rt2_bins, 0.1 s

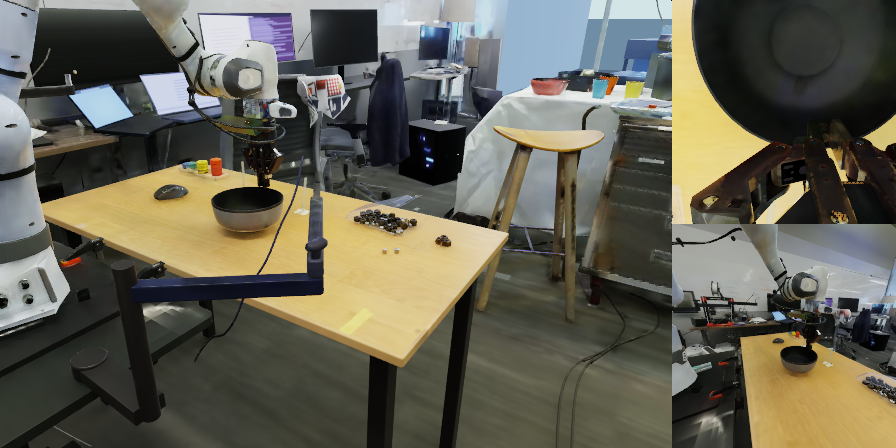R 569 -76 106, -4 0 -100, 3 100 0, 11. Camera -316 -940 501, 75 53 -39, 58 -81 0

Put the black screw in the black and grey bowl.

0 119 129 124 128 127 124 254
